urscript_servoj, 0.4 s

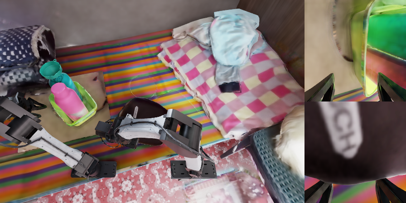R joints 73 107 70 -53 12 90, 131 74 44, 20 -7 -98, -30 -95 1, 59. L joints 62 124 105 -87 34 28, 249 503 118, 38 -47 -80, 51 -61 61, 59. Camera -118 -21 847, 50 -2 -86, 0 -100 2
servoj([1.2749, 1.8756, 1.2282, -0.9322, 0.2145, 1.5783]) # right
rq_move(101) # right
servoj([1.0895, 2.1672, 1.8243, -1.5176, 0.5939, 0.4824]) # left
rq_move(102) # left

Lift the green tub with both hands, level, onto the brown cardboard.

servoj([1.1264, 1.8763, 1.2149, -0.8907, 0.2078, 1.4045]) # right
rq_move(99) # right
rq_move(99) # left
